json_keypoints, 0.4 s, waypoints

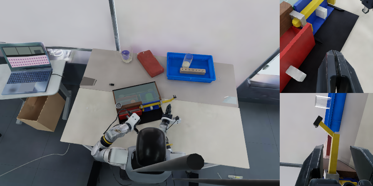R 361 -137 70, 96 -26 -7, -11 -15 -98, 34. L 250 55 86, 61 -55 -57, -67 -74 0, 0. Camera -101 41 1093, 48 2 -88, 7 -100 1
{"right": {"points": [245.4, -106.0, 78.3, 364.1, -133.0, 96.5, 358.0, -141.2, 43.3]}, "left": {"points": [176.7, 121.7, 154.1, 242.9, 47.8, 85.9, 256.4, 62.6, 85.9]}}

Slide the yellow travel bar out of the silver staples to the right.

{"right": {"points": [242.5, -91.3, 77.5, 361.0, -118.7, 95.7, 356.3, -121.9, 42.2]}, "left": {"points": [176.8, 121.9, 154.2, 243.1, 48.1, 86.0, 256.5, 62.8, 86.0]}}
